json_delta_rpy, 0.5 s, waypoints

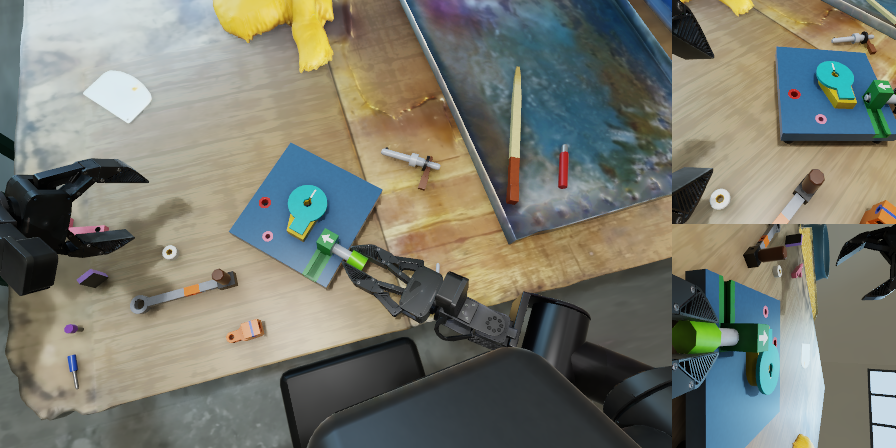R 307 -29 58, 69 67 -25, 70 -71 2, 26. L 447 282 172, 23 -57 -79, -60 56 -58, 93. Camera 170 38 709, 31 -8 -95, -25 -97 0

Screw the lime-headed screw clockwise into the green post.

{"right": {"position": {"x": 1.8, "y": -0.3, "z": 2.3}, "rotation": {"roll": 15.1, "pitch": 14.6, "yaw": 1.7}, "grip": 0.00}, "left": {"position": {"x": 0.1, "y": 0.1, "z": -0.1}, "grip": 0.90}}
